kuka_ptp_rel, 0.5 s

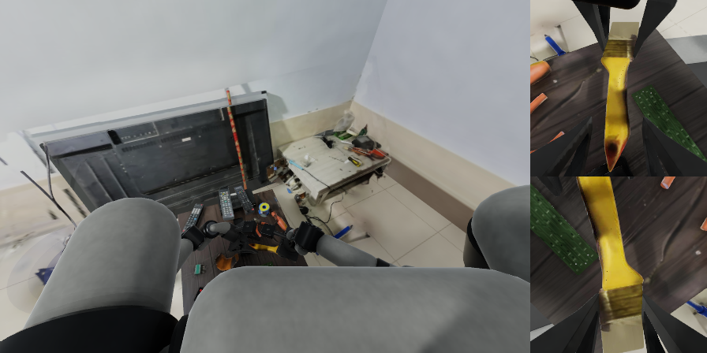R joints 0 30 -53 -114 -24 67 -34, 348 -12 72, 10 23 -97, 93 -38 1, 36. L joints 10 37 -16 -92 -13 -19 -72, 367 89 77, -14 -78 -61, -99 17 0, 46. Torso joints 360. Base. Camera 63 59 755, 70 0 -71, 0 -100 1

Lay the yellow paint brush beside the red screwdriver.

R: GRIP(30.0)
L: PTP_REL {A1 -0.38, A2 -2.30, A3 -0.85, A4 1.90, A5 -2.18, A6 -0.47, A7 0.47}
L: GRIP(47.5)
